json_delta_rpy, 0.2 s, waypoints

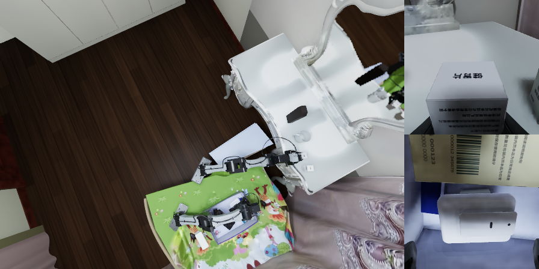R 347 91 114, -2 -1 -100, -42 -91 2, 97. L 567 593 228, 81 57 -11, 57 -82 0, 43. Camera 1 203 1585, -8 16 -98, 89 45 0

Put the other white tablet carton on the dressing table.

{"right": {"position": {"x": -8.3, "y": -1.3, "z": -27.7}, "rotation": {"roll": -0.2, "pitch": 0.2, "yaw": 1.0}, "grip": 1.00}, "left": {"position": {"x": 1.4, "y": 0.9, "z": 3.9}, "rotation": {"roll": 0.5, "pitch": -0.6, "yaw": 0.0}, "grip": 0.56}}
